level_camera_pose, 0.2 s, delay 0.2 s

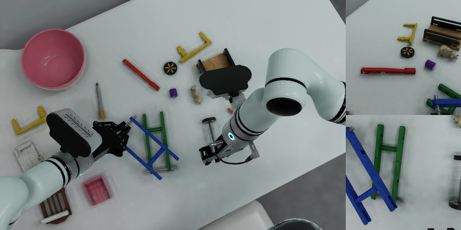R 83 862 114, -23 95 -19, 92 28 28, 17. L -108 883 182, 48 70 53, 75 -2 -66, 8. Camera 949, 0 97 23, 100 0 0
R521716279477595481592528528017 L473721296548570553575498434008

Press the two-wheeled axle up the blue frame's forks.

R529719283481594470595525520017 L478718298549573548560511421000
